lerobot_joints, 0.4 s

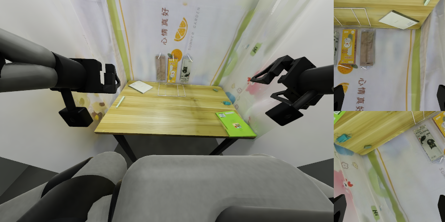R joints 47 68 126 -141 26 -40 -86, 322 -265 366, 79 0 -62, 33 85 42, 90. L joints 45 78 126 -136 20 -66 -82, 320 242 362, 79 -2 -61, 2 100 -1, 89. Torso joints 520. Base. Camera 63 58 511, 70 -4 -72, -1 -100 5
{"right_j1.pos": 46.6, "right_j2.pos": 67.7, "right_j3.pos": 126.1, "right_j4.pos": -140.9, "right_j5.pos": 26.0, "right_j6.pos": -40.2, "right_j7.pos": -85.7, "right_grip.pos": 99, "left_j1.pos": 45.0, "left_j2.pos": 78.2, "left_j3.pos": 125.9, "left_j4.pos": -136.0, "left_j5.pos": 20.4, "left_j6.pos": -66.1, "left_j7.pos": -82.4, "left_grip.pos": 99, "t1.pos": 520.0, "forward.pos": 0.0, "left.pos": 0.0, "turn_left.pos": 0.0}

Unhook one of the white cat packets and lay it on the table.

{"right_j1.pos": 46.6, "right_j2.pos": 67.7, "right_j3.pos": 126.1, "right_j4.pos": -140.9, "right_j5.pos": 26.0, "right_j6.pos": -40.2, "right_j7.pos": -85.7, "right_grip.pos": 99, "left_j1.pos": 45.1, "left_j2.pos": 78.2, "left_j3.pos": 125.9, "left_j4.pos": -136.0, "left_j5.pos": 20.4, "left_j6.pos": -66.1, "left_j7.pos": -82.5, "left_grip.pos": 99, "t1.pos": 520.0, "forward.pos": 19.7, "left.pos": -1.9, "turn_left.pos": 0.6}
